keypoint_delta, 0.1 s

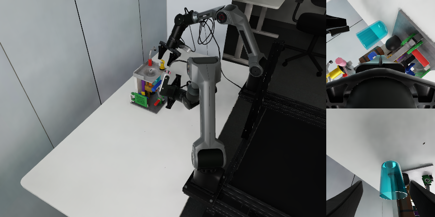R 11 734 1166, -40 87 -30, 60 0 -80, 76. L 14 743 931, -46 36 81, -30 80 -53, 0. Camera 851, 0 69 73, 100 0 0

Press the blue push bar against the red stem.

R500500500503500496497500504 L498501501499500499499500499
